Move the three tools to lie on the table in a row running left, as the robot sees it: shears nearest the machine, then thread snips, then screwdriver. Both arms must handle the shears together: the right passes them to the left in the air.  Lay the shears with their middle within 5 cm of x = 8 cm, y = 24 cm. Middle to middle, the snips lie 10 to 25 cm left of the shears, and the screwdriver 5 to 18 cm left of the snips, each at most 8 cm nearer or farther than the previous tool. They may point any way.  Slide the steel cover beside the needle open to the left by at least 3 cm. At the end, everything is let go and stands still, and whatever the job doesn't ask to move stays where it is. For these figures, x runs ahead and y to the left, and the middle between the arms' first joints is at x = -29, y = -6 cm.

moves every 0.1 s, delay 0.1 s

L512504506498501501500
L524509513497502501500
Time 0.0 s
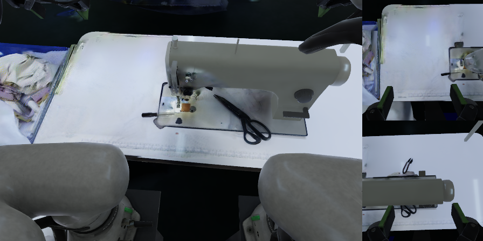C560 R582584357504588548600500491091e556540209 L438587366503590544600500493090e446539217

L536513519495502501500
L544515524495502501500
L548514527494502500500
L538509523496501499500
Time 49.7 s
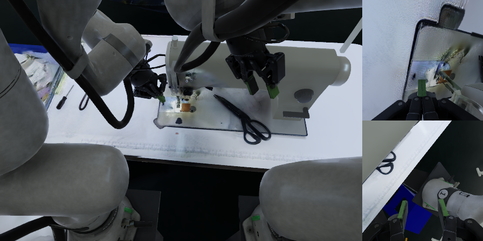C560 R548620332544583464555444438053e555514255 L483675371545589495588457518000e451521311

R490545481518508490500 L498498499
R492544483518507491500 L498498499
R494546486518507492492 L498499499
R496548489519507493492 L499499498
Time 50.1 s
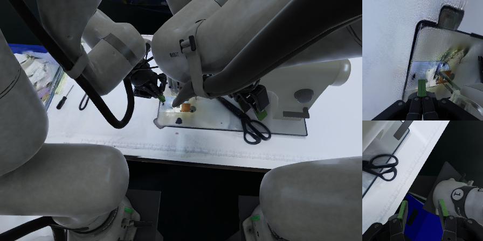C560 R545631328550582472545448427053e553515252 L483675372545589495588457518000e451520311

R497548492518507494494 L499500498
R502550496518506495500 L500500497
R505551501517506496500 L499500497
R508551504516505496500 L499500497
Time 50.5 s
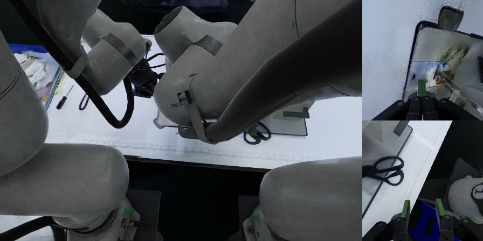C560 R543645325555582485535461415045e551515253 L483675372545589496588457518000e451520311

R507542504512505497500 L499500498
R508537504509504499500
R507532505507503500500
R508529506506502501500
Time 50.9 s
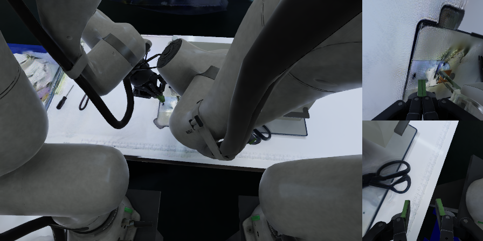C560 R546656326558581493530471409045e548514261 L483675372545589495588457518000e451520311

R507526504505502501500
R505523503504501501500
R503520501503501501500
R502518500503501501500
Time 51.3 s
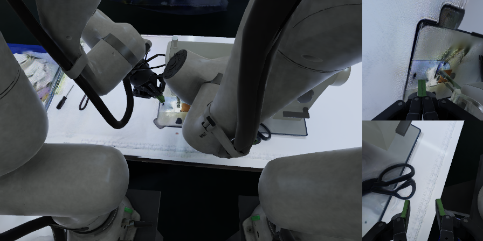C560 R548662328558581497529476407045e547514268 L482675371544589495589457517000e451520311

R502517500
R502516500
R502516500502501502500
R500514499
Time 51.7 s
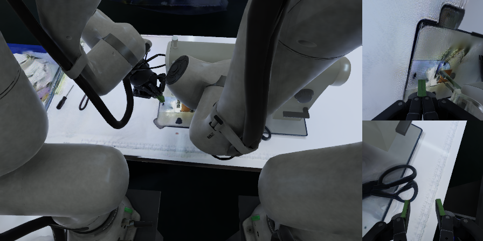C560 R550665329559581498528477407045e548514273 L482675371544589495589457517000e451520311

R499511498
R498509498
R498507499
R498506499
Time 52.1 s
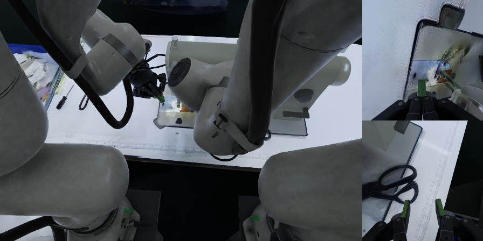C560 R550667329558581498527478406045e548514276 L482675371544589495589457517000e451520311

R497506499
R498505498
R499504498
R500502498
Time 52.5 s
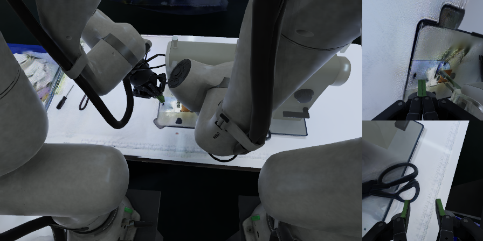C560 R549668329557582499528479406045e548514277 L482675371544589495589457518000e451520311

hold
hold
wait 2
R505508501 L502505500
R508515502 L503508500
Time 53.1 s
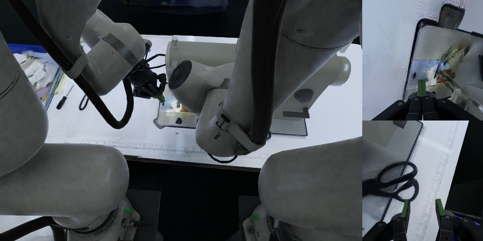C560 R549669329557582499528479406045e548514279 L482675371545589495589457518000e451520311

R509520501 L504511500
R507521499499501500500 L505513500
R505519499 L505514501
R503516501 L505513503
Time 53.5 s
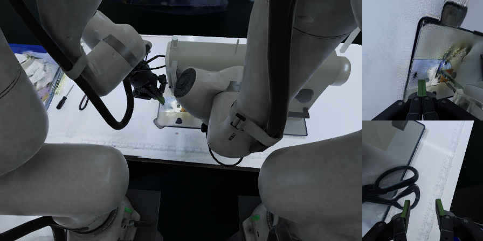C560 R553672329558581501529481406045e550515284 L482675371545589494589457518000e451521311

R503513502 L505512504
R503511503 L505512506
R503509503 L505511507
R504509503 L505513508503500500500
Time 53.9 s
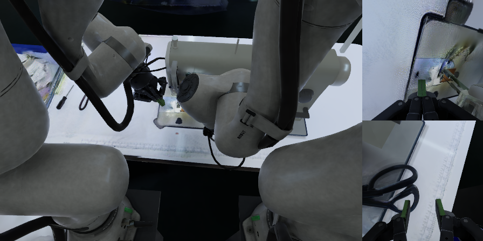C560 R554676329558581501529480406045e553516292 L482677369545589493588457519000e451521313

R504509503 L504515508504501500500
R504509501 L504514508504501500500
R502509499497502501500 L504512508503501500500
R500500500500500500500 L500500500500500500500
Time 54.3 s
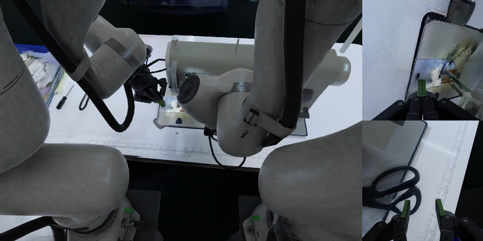C560 R555677330558581503529482406045e553517293 L483679369545589493588457519000e451522314

L500500500
R497496500
R497496500
R497496500e497498492
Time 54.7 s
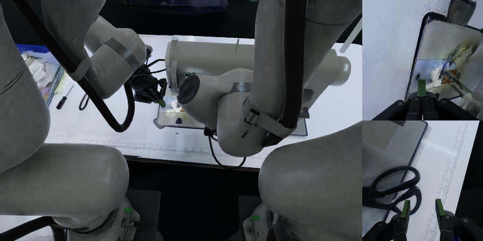C560 R554677330558581503530482406045e553517293 L483679369545589493588457519000e451522315

R498496500
R499496500
R499496500
R501495499 L502500501502500500500
R503493500 L504500503503500500500
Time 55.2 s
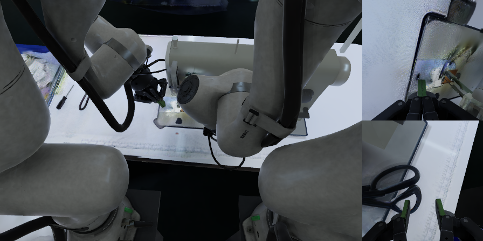C560 R554677330558581503529482406045e553517293 L483679369545589493588457519000e451522315

R504494500 L504501503503500500500
R506496500 L504503503503500500500
R505499499 L503504503503500500500
R505501499 L502505503503500500500
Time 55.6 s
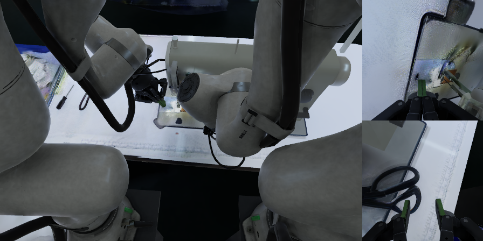C560 R554676330558581502528482406045e553516291 L483679369545589493588457518000e451522314

R504503499 L502506503503500501500
R504504500 L502508503503500501500
R503505500 L501509503503500501500
R503506500 L501510503503500501500
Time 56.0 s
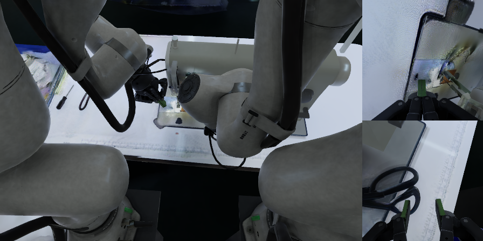C560 R555676330558581503529482406045e553516291 L484678369546589493588456519000e451522314

R502506500 L501510503503501501500
R502506499 L501509503503501501500
R501505500 L501509504503501501500
R501505500 L501509504503501501500
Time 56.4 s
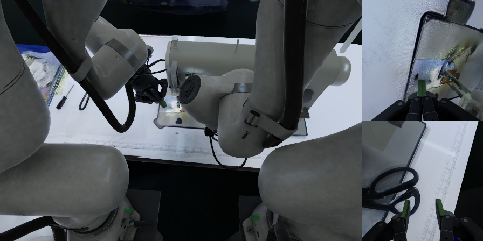C560 R555676329558581503529482406045e553517292 L484679369546589493588456519000e451522315

R501504501 L501509504503501501500
R501504501 L501508503
R500504500 L501505503
R499503500 L500503503
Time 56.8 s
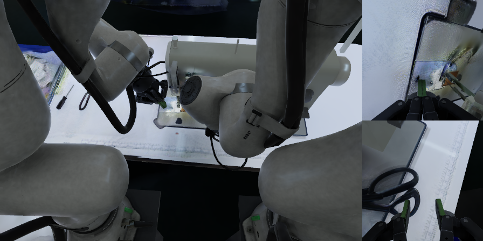C560 R556677330558581503529482406045e553517293 L484680369545589494588457517000e452523316

R498502500 L500503503
R498502499 L500503503
R498502498 L500503502
R499501498 L500503501
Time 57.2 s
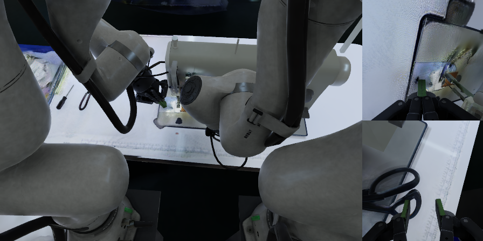C560 R555677330558581503530482406045e554517294 L484680370545589495588456517000e452523316

L500503500
R502498501 L500503500
R502497502 L500503500
R502497502 L499503500
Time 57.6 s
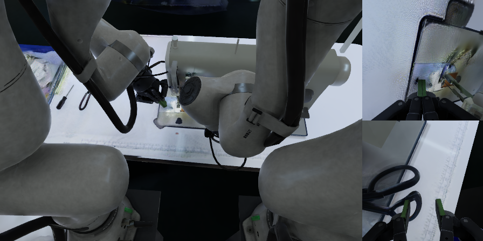C560 R555678329558582502530482406045e554517295 L484680370545589495588456517000e452523316

R502497502 L499503500
R502497502 L499503499
R497493501 L496503500
R492488499 L493503500
R491484499 L490503500
R491481500 L487503500
R505484503501500498505 L485503500
R519488504502503498505 L484503499
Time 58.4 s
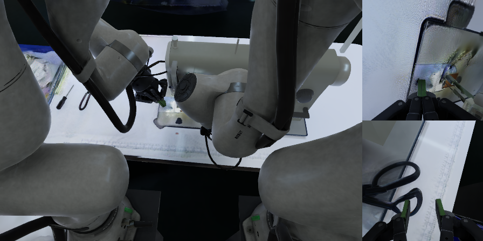C560 R552676329557582501528482406045e552516292 L483680371545589496588456517000e451523316

R529492504502505498508 L483503499
R534496503501507498500 L483503498
R533499504501506499507 L482503498
R530501504501505499500 L481503497
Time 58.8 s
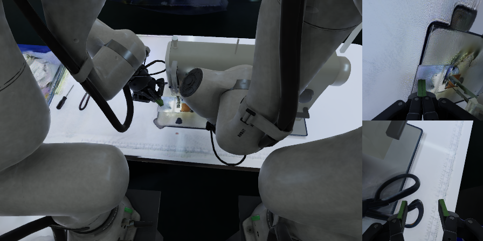C560 R558674331559581501523484404054e552516288 L481680372545589497588456517000e450523316

R521501502501503500500 L484503496
R517503500501503500500 L484503496
R514504499501503500500 L484503495
R514505499501503501500 L484503495
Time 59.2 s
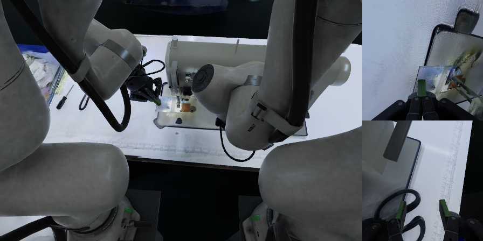C560 R564673333560580500519485403057e554516289 L478680372545589497588456517000e450523316

R510505498500503501500 L486503495
R506505497 L484503495
R503505497 L483503494
R501504497 L484503494
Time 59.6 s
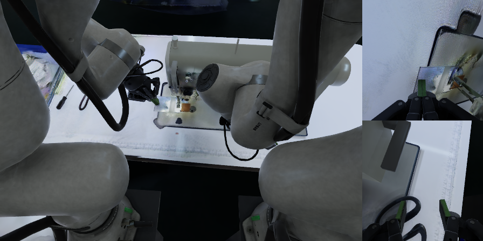C560 R567673333561580499517486402057e555516289 L477680373545589497588456517000e449523316

R501504497 L483503494
R501504497 L483503494
R500503498 L484503494
R499502498 L486503494
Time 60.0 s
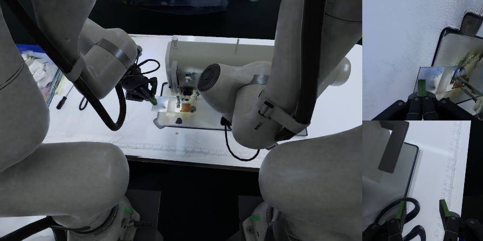C560 R567674333560580498516486402057e555516290 L475680373545589497588456517000e449523316

R498501499 L488503494
L489503493
L490503493
L490503493
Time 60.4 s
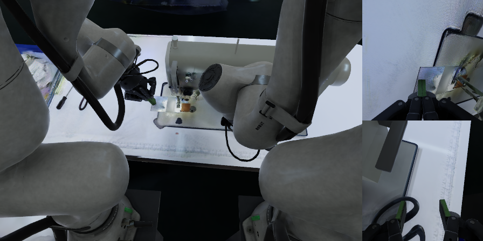C560 R567675332559580498516486402057e556516291 L474680373545589497588456517000e448523316

L490503493
L490503493
L490503493
L490503493
L490503493
L490503493
L490503493
L490503493
R503500502 L495497496
R505500503 L500490500
R504502503 L507491498
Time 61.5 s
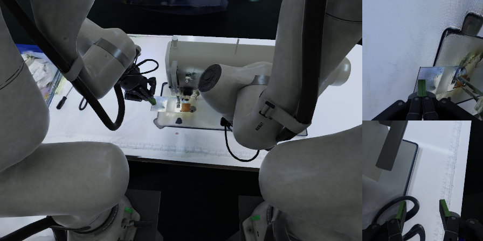C560 R567675332559580498516486402057e556516291 L474680373545589497588456517000e448523316

R503504503 L512491496
R501504502 L513492494
R500506501 L514493494
R500507500 L514494495
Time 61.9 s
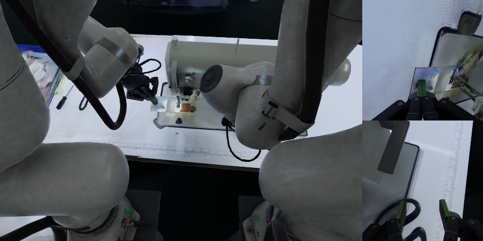C560 R568675333560580499517487402057e556516291 L476680373545589496589456515000e449523316

R500507501 L514495496
R500506501 L511495496
R500507502 L508497498
R500507503 L505498499499497500500
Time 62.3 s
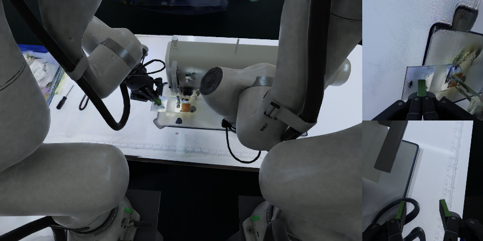C560 R568676332560580500517487402057e557516292 L479680372545589495589456514000e450523316

R501508503 L504500499499497500500
R501508503 L503501499
R501508503 L503503499
R501508503 L502505498
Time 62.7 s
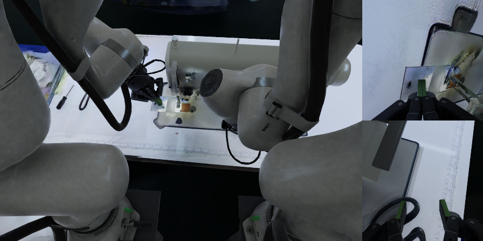C560 R568677332559581500517487402057e557517294 L480680372545589496588456516000e450523317

R502506503 L502505498
R502505503 L502505498
R502504503 L502505498
R502503503 L502505498
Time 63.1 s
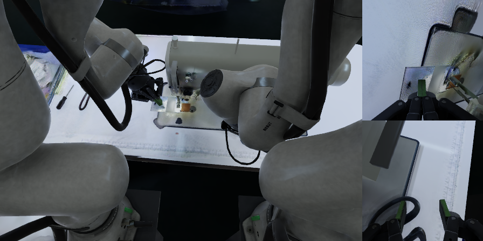C560 R567678332559581500517487402057e558517296 L480680372546589496588456517000e450523317

R502503503 L502505498
R502502503 L502505498
R502502502 L502505498
L501505498
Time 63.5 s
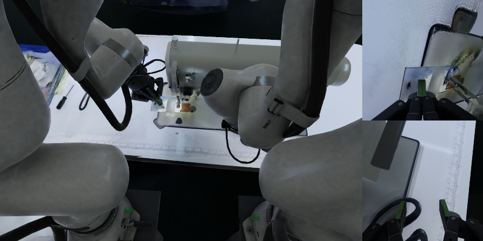C560 R568679333559581498516486402057e559518298 L480680372546589496588456517000e450523317

L501505497
L501505497
L501505497
L501505497
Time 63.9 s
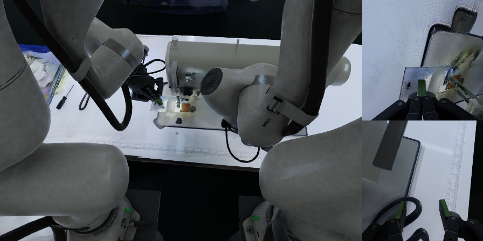C560 R568679333559580498516486402057e560518299 L480680372546589496588456517000e450523317

L501505497
R491499496500498500500 L499505498
R482499493500496501500 L496505498
R471499489500494502500 L493505498
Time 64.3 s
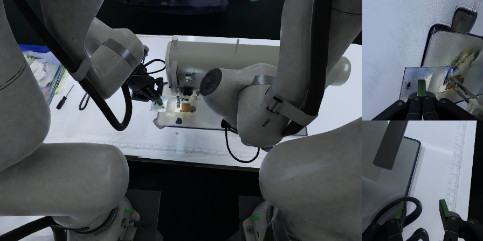C560 R568679333560580499517486403057e559518299 L480680372546589496588456517000e450523317

R463499485500493503500 L491505498
R458499482499492504500 L488505499
R456500480499492505500 L485505499
R456500480498492506500 L483505499
